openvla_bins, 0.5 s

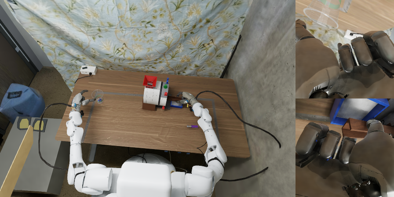R 248 9 1499, -51 33 79, -25 83 -50, 31, tips -37 -152 234, -34 -195 235, -9 -152 134, 12 -153 130, 32 -157 124. L -450 -13 1409, 47 -6 88, -71 -62 34, 88, tips -66 120 227, -67 226 227, -23 155 127, -2 156 126, 18 164 119. Camera 1329, 1 -54 -84

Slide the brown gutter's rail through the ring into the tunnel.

128 128 128 128 128 128 0 128 128 128 128 128 128 128 128 128 128 128 128 128 128 128 128 128 128 128 128 128 245 128 128 128 128 128 128 128 128 128 128 128 128 128 128 128
